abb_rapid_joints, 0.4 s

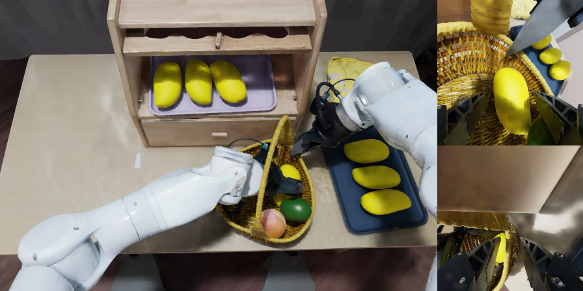R joints -1 -60 -50 -42 96 46 65, 477 -210 79, -18 55 -81, 39 -72 -57, 32. L joints 43 -77 -15 -79 -103 37 31, 409 -177 51, 17 -61 -77, -46 -74 49, 76. Camera 149 1 870, 41 -1 -91, -1 -100 1
T_ROB_R: MoveAbsJ [-1.4,-60.5,-50.4,-41.9,96.1,46.0,64.6], vmax, fine, tool0;
T_ROB_R: g_MoveTo 32.4;
T_ROB_L: MoveAbsJ [42.8,-77.3,-15.3,-79.4,-103.4,37.3,30.8], vmax, fine, tool0;
T_ROB_L: g_MoveTo 76.4;

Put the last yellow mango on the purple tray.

T_ROB_R: MoveAbsJ [-1.3,-61.2,-52.1,-42.3,98.6,45.3,63.7], vmax, fine, tool0;
T_ROB_R: g_MoveTo 0.0;
T_ROB_L: MoveAbsJ [43.0,-77.6,-15.0,-78.9,-102.8,36.8,30.0], vmax, fine, tool0;
T_ROB_L: g_MoveTo 42.5;
